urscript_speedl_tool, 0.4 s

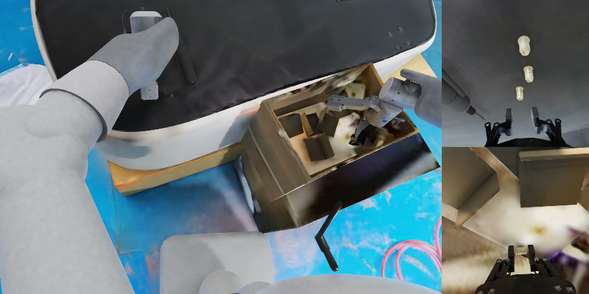R 581 752 340, 14 99 -7, 42 0 91, 19. L -109 626 545, -16 74 65, -98 -3 -21, 28. Camera 1486, 16 92 35, 99 -17 0

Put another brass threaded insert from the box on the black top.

speedl(in_tool([0.150, -0.025, -0.147, -0.07, 0.38, 0.54]), a=5) # right
rq_move(255) # right
speedl(in_tool([0.000, 0.000, 0.000, 0.00, 0.00, 0.00]), a=5) # left
rq_move(155) # left
